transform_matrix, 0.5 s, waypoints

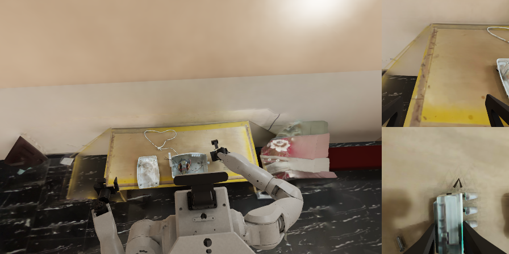R 549 -169 30, 37 10 -93, 19 -98 -3, 29. L 402 528 154, 92 1 -40, 1 -100 -1, 89. Camera -85 38 1514, 51 -3 -86, -9 -100 -2
right matrix: 0.910 0.192 0.367 0.549 0.167 -0.981 0.098 -0.169 0.379 -0.028 -0.925 0.030; gripper: 0.029
left matrix: 0.399 0.008 0.917 0.402 -0.008 -1.000 0.012 0.528 0.917 -0.012 -0.398 0.154; gripper: 0.089

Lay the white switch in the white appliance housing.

right matrix: 0.635 0.638 0.435 0.500 0.554 -0.769 0.320 -0.154 0.539 0.038 -0.842 0.168; gripper: 0.000
